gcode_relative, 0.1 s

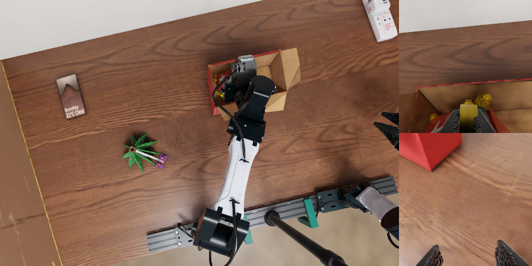R 226 -332 228, 68 45 -58, 56 -83 1, 37. L 462 50 227, 84 -5 -55, -9 -99 -5, 10. Camera 209 220 1043, 12 -3 -99, -23 -97 0

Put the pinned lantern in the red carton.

T1 G91 G1 X0.0 Y0.0 Z0.0 A0.0 B0.0 C0.0 S37.5
T2 G91 G1 X4.8 Y0.7 Z-5.9 A0.0 B1.5 C0.0 S0.0
